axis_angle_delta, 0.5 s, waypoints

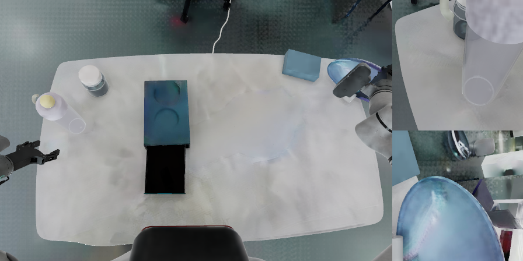R 530 -612 242, 69 -56 -46, 35 -30 89, 7. L 322 410 90, 50 -24 -83, -41 -91 2, 64. Camera 150 0 853, 29 -7 -95, -1 -100 7

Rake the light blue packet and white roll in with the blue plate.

right position: -4.9 4.4 0.9; rotation: 0.53 0.62 -0.58 12.7; gripper: 0.0
